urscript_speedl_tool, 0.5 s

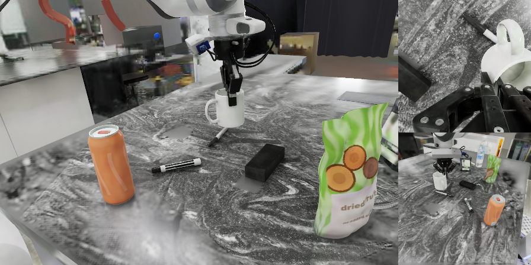R 70 248 713, 2 100 -1, -15 2 99, 7. Camera 365, -3 43 90, 100 8 0

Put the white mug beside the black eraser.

speedl(in_tool([-0.089, -0.074, 0.002, 0.01, 0.00, 0.24]), a=5)
rq_move(254)
